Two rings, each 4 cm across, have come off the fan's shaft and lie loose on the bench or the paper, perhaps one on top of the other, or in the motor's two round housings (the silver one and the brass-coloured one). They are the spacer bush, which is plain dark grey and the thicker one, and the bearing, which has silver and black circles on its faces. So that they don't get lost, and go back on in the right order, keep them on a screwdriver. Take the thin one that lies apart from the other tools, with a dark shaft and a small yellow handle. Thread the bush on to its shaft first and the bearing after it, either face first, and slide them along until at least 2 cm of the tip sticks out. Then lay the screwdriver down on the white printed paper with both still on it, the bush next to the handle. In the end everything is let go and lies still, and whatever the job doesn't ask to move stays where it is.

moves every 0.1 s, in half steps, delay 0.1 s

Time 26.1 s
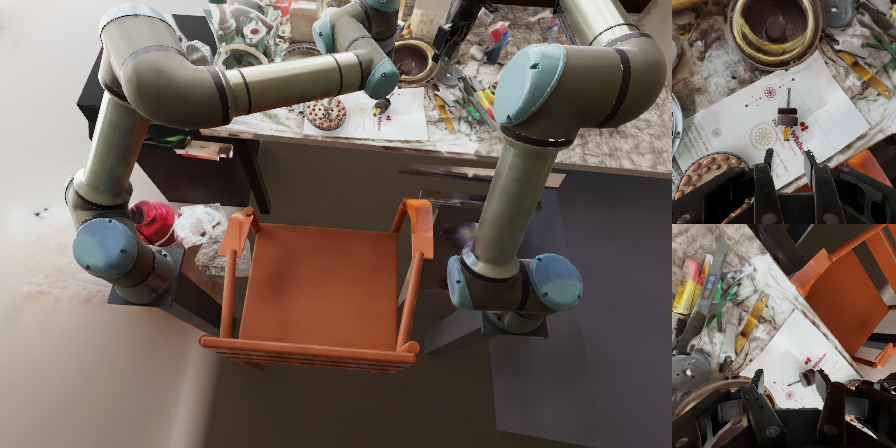C566 R573698468478595480429470436061 L530710454509599514583500444036

hold
hold
hold
hold
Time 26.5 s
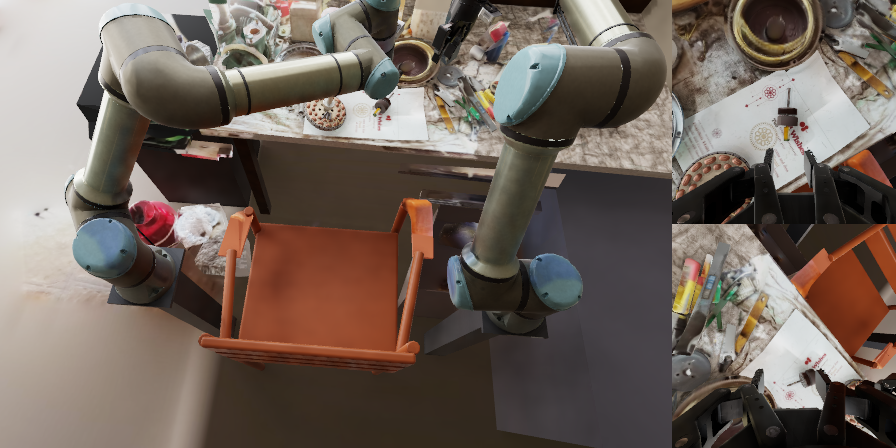C566 R573698468478595480429470436061 L530710454509599514583500444036

done
